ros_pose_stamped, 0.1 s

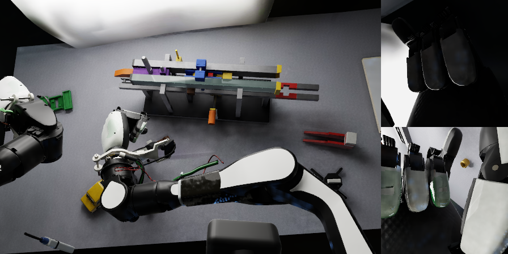R 337 228 78, 0 2 -100, -81 -59 -2, 28, tips 48 100 69, 50 48 74, 23 76 8, 36 74 -7, 49 74 -22. L 371 483 166, 51 -6 -86, 49 84 23, 29, tips 27 -107 64, 26 -52 66, 13 -81 2, 28 -79 -10, 44 -78 -23. Camera 142 22 852, 28 12 -95, 7 -99 -11
right_pose: {position: {x: 0.3366, y: 0.2282, z: 0.0779}, orientation: {x: -0.892, y: 0.451, z: 0.004, w: 0.011}}
right_gripper: {position: 0.0279}
right_thumb: {thumb_x: 0.0479, thumb_y: 0.1002, thumb_z: 0.0692}
right_index: {index_x: 0.0502, index_y: 0.0475, index_z: 0.0737}
right_middle: {middle_x: 0.0232, middle_y: 0.0757, middle_z: 0.0083}
right_ring: {ring_x: 0.0357, ring_y: 0.0744, ring_z: -0.0072}
right_little: {little_x: 0.0489, little_y: 0.0745, little_z: -0.0222}
left_pose: {position: {x: 0.3714, y: 0.4828, z: 0.1664}, orientation: {x: 0.276, y: 0.923, z: 0.045, w: 0.264}}
left_gripper: {position: 0.0292}
left_thumb: {thumb_x: 0.0267, thumb_y: -0.1068, thumb_z: 0.0639}
left_index: {index_x: 0.0262, index_y: -0.0520, index_z: 0.0664}
left_middle: {middle_x: 0.0128, middle_y: -0.0807, middle_z: 0.0025}
left_ring: {ring_x: 0.0283, ring_y: -0.0793, ring_z: -0.0103}
left_little: {little_x: 0.0441, little_y: -0.0780, little_z: -0.0230}

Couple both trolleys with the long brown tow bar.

right_pose: {position: {x: 0.3310, y: 0.2321, z: 0.0720}, orientation: {x: -0.880, y: 0.474, z: -0.008, w: -0.003}}
right_gripper: {position: 0.0344}
right_thumb: {thumb_x: 0.0479, thumb_y: 0.0999, thumb_z: 0.0691}
right_index: {index_x: 0.0501, index_y: 0.0483, index_z: 0.0735}
left_pose: {position: {x: 0.3714, y: 0.4829, z: 0.1666}, orientation: {x: 0.276, y: 0.923, z: 0.045, w: 0.264}}
left_gripper: {position: 0.0353}
left_thumb: {thumb_x: 0.0267, thumb_y: -0.1063, thumb_z: 0.0639}
left_index: {index_x: 0.0262, index_y: -0.0524, index_z: 0.0663}
left_ring: {ring_x: 0.0284, ring_y: -0.0793, ring_z: -0.0102}
